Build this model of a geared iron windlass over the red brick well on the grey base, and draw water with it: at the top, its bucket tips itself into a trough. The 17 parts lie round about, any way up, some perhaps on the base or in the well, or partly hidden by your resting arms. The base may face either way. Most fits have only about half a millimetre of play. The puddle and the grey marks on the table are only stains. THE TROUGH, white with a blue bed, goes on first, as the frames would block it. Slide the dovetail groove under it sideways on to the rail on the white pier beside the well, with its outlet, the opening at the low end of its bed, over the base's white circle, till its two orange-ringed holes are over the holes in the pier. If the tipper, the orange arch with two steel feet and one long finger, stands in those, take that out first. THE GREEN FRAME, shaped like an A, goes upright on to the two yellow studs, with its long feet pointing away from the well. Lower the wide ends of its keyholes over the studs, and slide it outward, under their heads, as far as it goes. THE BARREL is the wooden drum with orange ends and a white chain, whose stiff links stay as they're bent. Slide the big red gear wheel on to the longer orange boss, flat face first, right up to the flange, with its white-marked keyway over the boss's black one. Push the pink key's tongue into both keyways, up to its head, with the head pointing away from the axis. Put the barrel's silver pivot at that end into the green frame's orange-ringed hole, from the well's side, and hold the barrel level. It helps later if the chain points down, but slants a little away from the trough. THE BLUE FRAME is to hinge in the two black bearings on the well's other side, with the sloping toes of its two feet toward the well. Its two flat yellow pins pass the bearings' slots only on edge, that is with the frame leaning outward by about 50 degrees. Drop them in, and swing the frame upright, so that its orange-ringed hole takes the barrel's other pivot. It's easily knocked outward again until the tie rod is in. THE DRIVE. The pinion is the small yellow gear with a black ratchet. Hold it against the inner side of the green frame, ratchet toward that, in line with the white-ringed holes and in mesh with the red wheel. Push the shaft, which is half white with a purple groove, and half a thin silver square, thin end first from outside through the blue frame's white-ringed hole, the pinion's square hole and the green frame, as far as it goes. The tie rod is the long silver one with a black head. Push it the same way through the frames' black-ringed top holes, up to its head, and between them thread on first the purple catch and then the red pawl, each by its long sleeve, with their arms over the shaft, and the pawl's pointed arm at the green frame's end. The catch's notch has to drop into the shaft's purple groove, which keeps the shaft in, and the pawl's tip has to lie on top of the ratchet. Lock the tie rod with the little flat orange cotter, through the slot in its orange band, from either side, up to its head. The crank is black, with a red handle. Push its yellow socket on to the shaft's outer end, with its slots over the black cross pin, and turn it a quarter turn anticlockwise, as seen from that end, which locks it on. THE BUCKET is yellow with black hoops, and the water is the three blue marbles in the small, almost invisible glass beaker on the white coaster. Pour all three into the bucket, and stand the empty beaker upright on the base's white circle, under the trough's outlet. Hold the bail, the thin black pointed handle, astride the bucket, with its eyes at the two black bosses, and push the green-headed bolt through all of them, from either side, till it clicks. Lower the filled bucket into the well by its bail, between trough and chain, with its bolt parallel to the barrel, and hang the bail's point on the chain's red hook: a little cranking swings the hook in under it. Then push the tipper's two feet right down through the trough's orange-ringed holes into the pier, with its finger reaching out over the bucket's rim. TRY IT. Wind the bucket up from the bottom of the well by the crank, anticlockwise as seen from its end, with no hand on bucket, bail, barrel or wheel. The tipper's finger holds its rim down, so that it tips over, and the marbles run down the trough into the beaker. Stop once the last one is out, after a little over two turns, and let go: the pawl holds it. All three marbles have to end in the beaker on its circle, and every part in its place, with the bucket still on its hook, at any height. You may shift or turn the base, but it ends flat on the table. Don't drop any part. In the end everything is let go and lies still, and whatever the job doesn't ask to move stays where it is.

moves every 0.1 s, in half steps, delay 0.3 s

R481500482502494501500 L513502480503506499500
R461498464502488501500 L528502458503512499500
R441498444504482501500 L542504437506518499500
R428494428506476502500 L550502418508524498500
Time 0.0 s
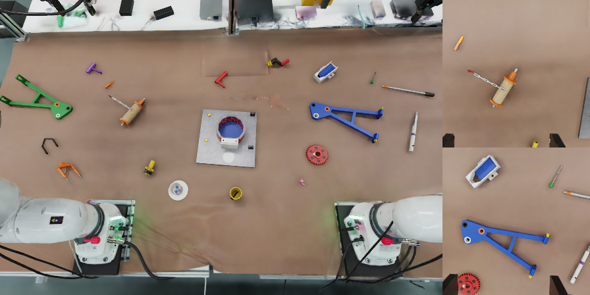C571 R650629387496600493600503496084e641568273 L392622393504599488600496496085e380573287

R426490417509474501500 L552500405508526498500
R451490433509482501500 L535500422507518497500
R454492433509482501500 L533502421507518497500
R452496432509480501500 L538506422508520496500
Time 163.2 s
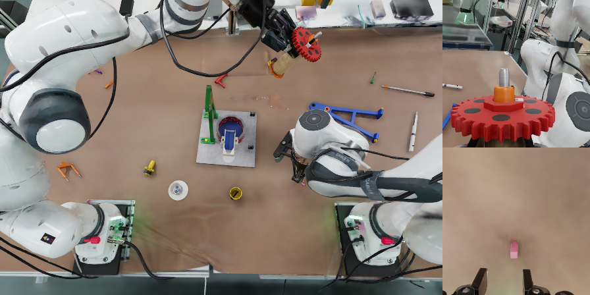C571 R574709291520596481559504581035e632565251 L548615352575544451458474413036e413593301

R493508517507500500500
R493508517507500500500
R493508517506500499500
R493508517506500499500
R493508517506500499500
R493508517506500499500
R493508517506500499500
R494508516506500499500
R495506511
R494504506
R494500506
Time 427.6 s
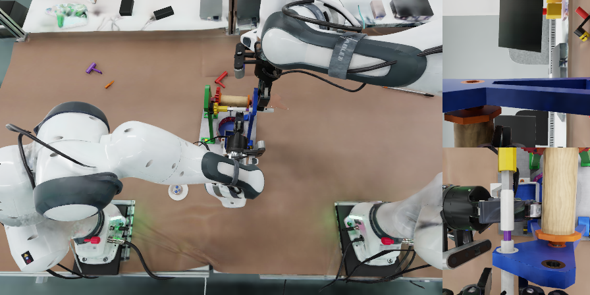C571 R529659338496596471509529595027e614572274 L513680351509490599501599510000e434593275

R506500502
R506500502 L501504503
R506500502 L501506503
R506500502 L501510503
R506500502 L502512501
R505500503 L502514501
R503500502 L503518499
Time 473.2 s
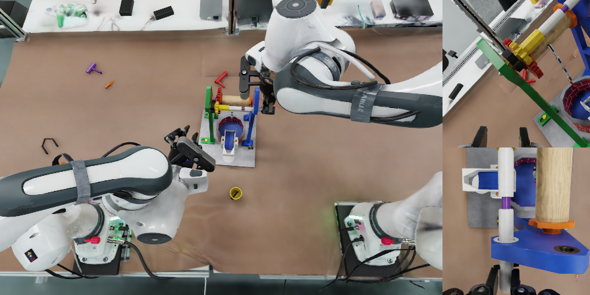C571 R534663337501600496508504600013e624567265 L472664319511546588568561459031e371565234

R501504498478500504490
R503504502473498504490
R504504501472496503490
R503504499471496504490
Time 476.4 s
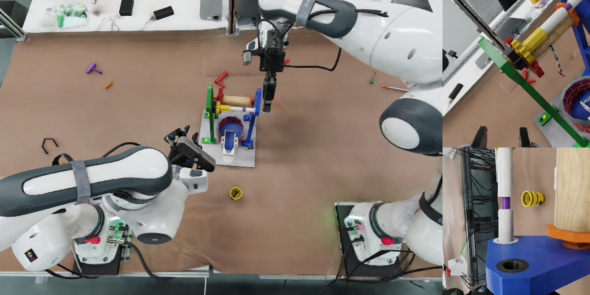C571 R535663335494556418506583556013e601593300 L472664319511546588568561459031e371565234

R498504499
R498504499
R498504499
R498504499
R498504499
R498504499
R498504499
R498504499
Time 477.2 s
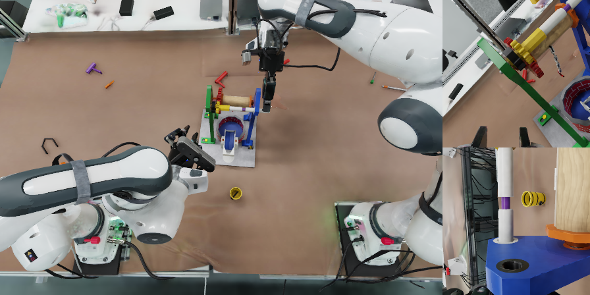C571 R534663335494556417505583556013e601594301 L472664319511546588568561459031e371565234

R498504499
R498504499
R498504499
R498504499
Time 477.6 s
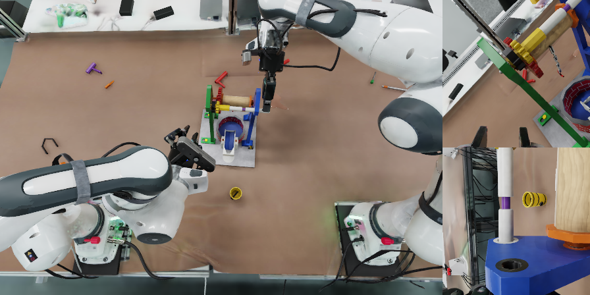C571 R534663335493555417505583555013e601594301 L472664319511546588568561459031e371565234

R498504499
R498504499
R498504499
R498504499
R498504499
R498504499
R497504498
R497504498
R494504498
R494504498
R493504500
R491504499
R490504501
R488504499
R491504499
R491504499
R494504498
R494504498
R494504498
R494504498
R494504498
R494504498
R494504498
R494504498
R494504498
R494504498
R494504498
R494504498
R494504498
R494504498
R494504498
R494504498
R494504498
R494504498
R494504498
R494504498
R494504498
R496504499
R496502499
R497502498
R498500499
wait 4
R498500499500500500520
R498500499500500500520
R498500499500500500520
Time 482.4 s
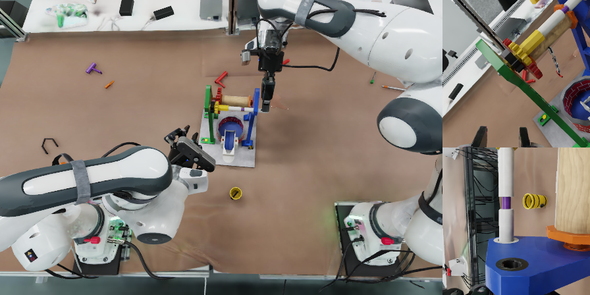C571 R533663336493555417504583555013e601594301 L472664319511546588568561459031e371565234

R498498499500500500512
R499492502
R499486504
R499484504
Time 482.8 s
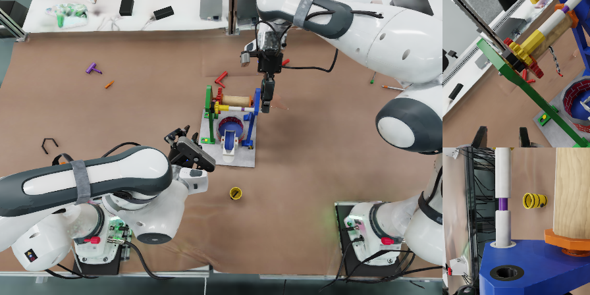C571 R533664335493555417504584555033e601595302 L472664319511546588568561459031e371565234

R499484504
R499484504
R499484504
R499484504
R501486503
R502488501
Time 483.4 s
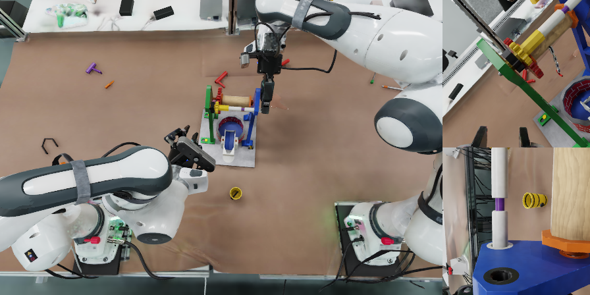C571 R533665335494554416504584554033e601595302 L472664319511546588568561459031e371565234

R503490499
R504492498
R504492498
R505494496
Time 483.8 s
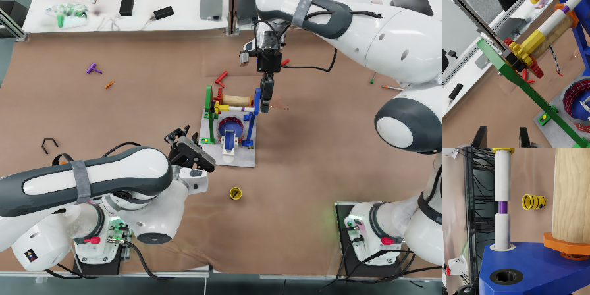C571 R533664336493555417504583555033e601595302 L472664319511546588568561459031e371565234

R505494496
R505494496
R505494496
R505494496
R505494496
R505494496
R505494496
R505494496
R503496495
R504496498
R504496501
R505496503
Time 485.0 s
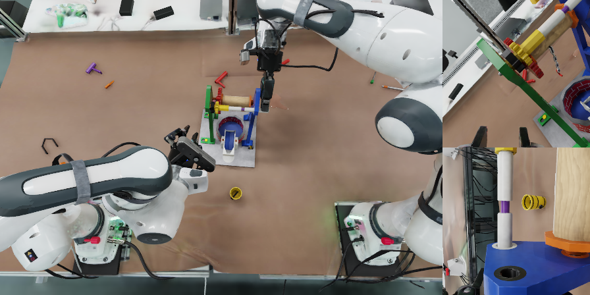C571 R533663336493556417504583556033e601595302 L472664319511546588568561459031e371565234

R506494506
R501494506
R498494503
R496496502
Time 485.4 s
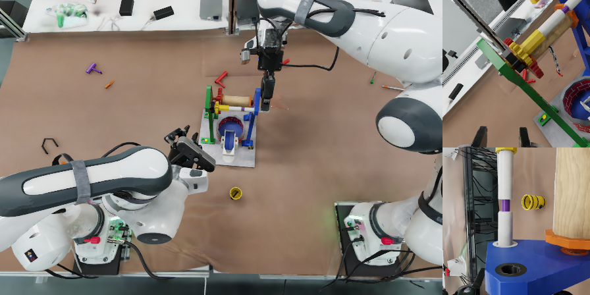C571 R533663336493556417504583556033e601595302 L472664319511546588568561459031e371565234

R493496503
R492496502
R491498503
R489500502
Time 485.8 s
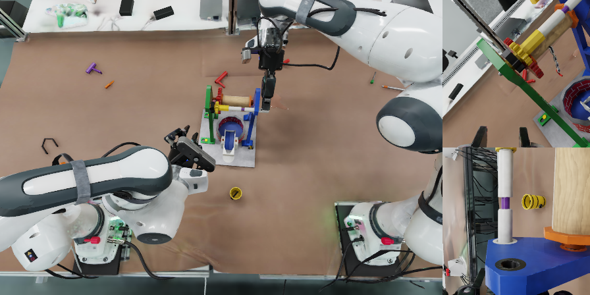C571 R534663337493556417504583556033e601595302 L472664319511546588568561459031e371565234

R489502502
R489504502
R487504501
R487506501
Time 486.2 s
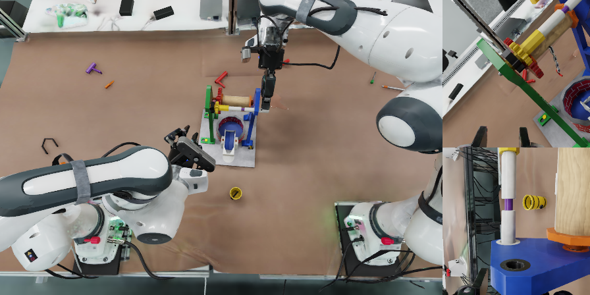C571 R533662337492556417504583556033e601595302 L472664319511546588568561459031e371565234

R486506503
R486506503
R484508502
R484508502
R483510503
R485510504
R488510504
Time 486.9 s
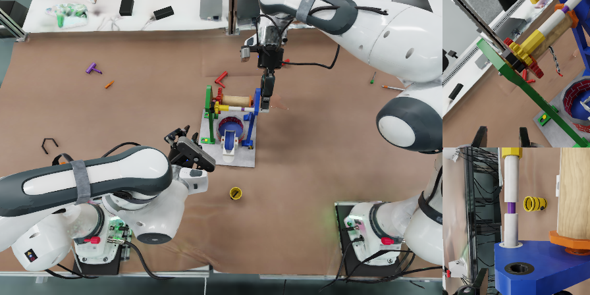C571 R532661337492556417504583556033e601595302 L472664319511546588568561459031e371565234

R488510504
R489510502
R489510502
R489510502
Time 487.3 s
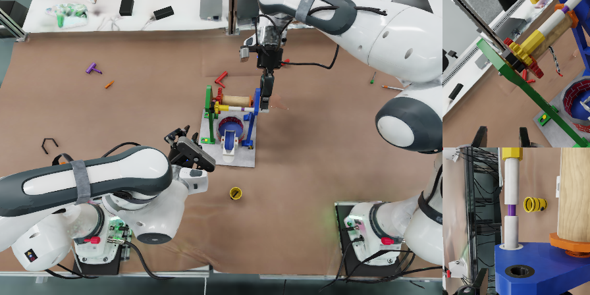C571 R532661337492556417504583556033e601595302 L472664319511546588568561459031e371565234

R489510502
R489510502
R491510503
R492508504
R495504504
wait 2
R500496500
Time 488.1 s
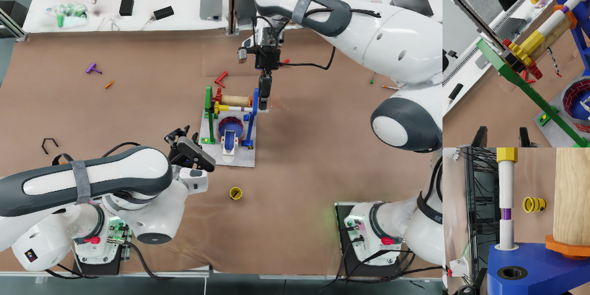C571 R531663337493555417504583555033e600597303 L472664319511546588568561459031e371565234

R500496500
hold
hold
hold
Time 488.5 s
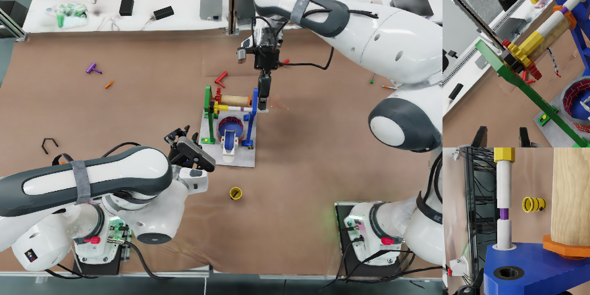C571 R530663337493555417504583555033e600598304 L472664319511546588568561459031e371565234

hold
hold
hold
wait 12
R508496506
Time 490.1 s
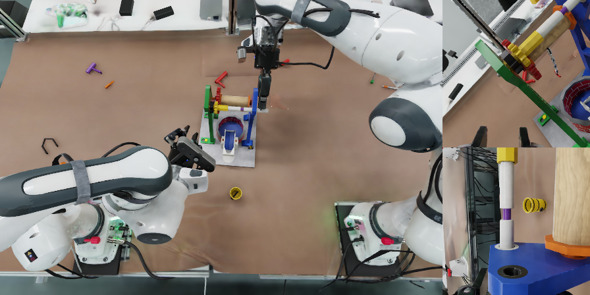C571 R530662337493555417504583555033e600598304 L472664319511546588568561459031e371565234

R516490516
R525484524
R532478531
R543468541 L524496497504498501500
R550464548 L549492495506496502500
R558478543504496501508 L577488493509494501500
R560498536507498500508 L597492492512492501500
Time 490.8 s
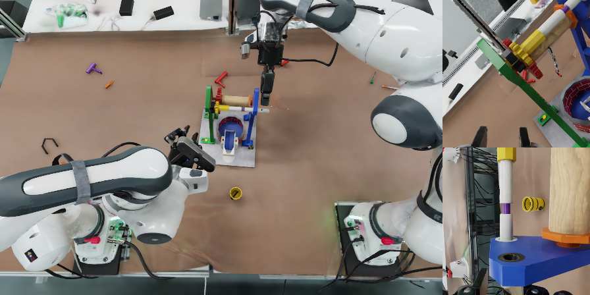C571 R533660340492555417505583555033e601598305 L472664319511546588568561459031e372565234

R563514525509496501508 L603500494509490501500
R579524515512496501500 L605506494509490501500
R593526512513496502500 L608508497511490502500
R603526511515498503500 L608504497512490501500
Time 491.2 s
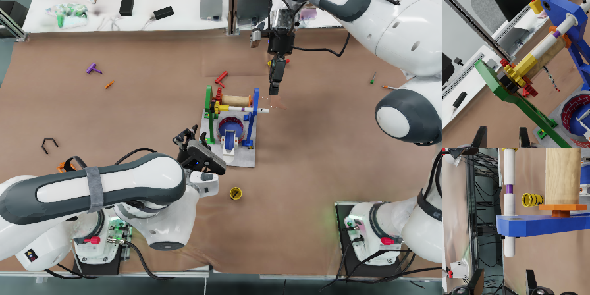C571 R540656346489556418505583556042e605597306 L481660317511541591569563463031e378565237

R584518503512498503500 L583508498509492501500
R587518503512498503500 L582506497507492500500
R590522505515498503500 L581502494509492501500
R601526507518498502500 L590494491512492501500
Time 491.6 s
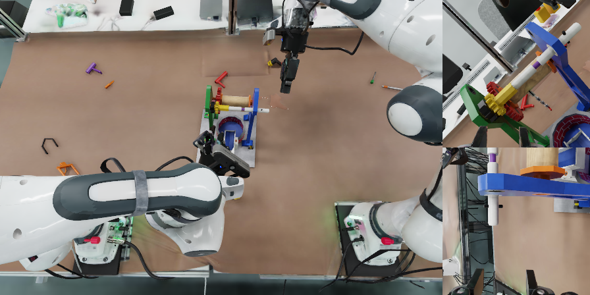C571 R551658350488560421505580559042e608593304 L495659316507536593570564469031e392565246

R586522505513498502500 L577498486509494501500
R589520504512498503500 L555508486506494502500
R592522506515498503500 L528512490
R601526510517498504500 L513508492
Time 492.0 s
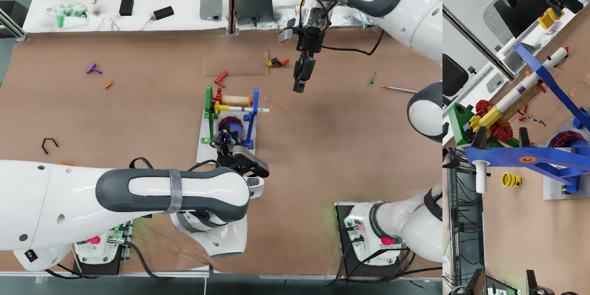C571 R562661352485564424506577564042e613587300 L506657316505532594571565474031e402568253

R585520506515496503500 L506504492
R588518506515496503500 L504500491
R591520508516496501500 L504500491
R600522512516496501500 L504500491
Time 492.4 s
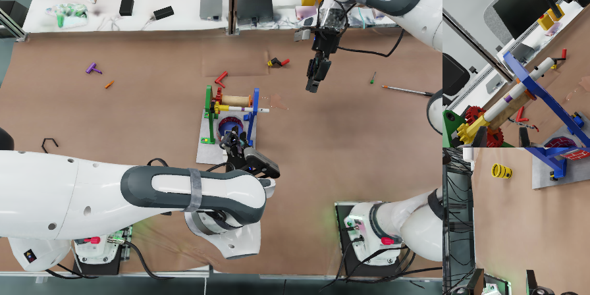C571 R574663354482567428506574567042e618582297 L511658316503532595572565475031e408570256

R587518507513496502500 L504504491
R588518508513496502500 L503506495
R593518509515496503500 L501506498
R600520512518496502500 L501504503
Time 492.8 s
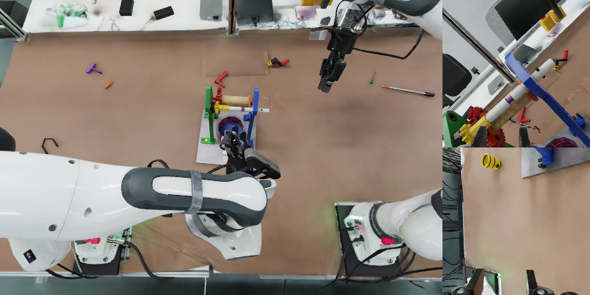C571 R586665356480571432507570571042e623579294 L511658315503531595572566477031e409570256

R585516509516496501500
R588516508514496500500
R590516510516496501500
R600518512516496501500
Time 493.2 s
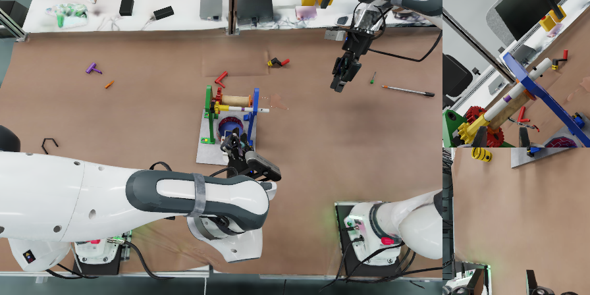C571 R598668358477574437507566575042e627577292 L511658315503530595571566477031e410571256

R585516509513496502500
R588514508513496502500
R592516511514494500500
R601518515517494499500
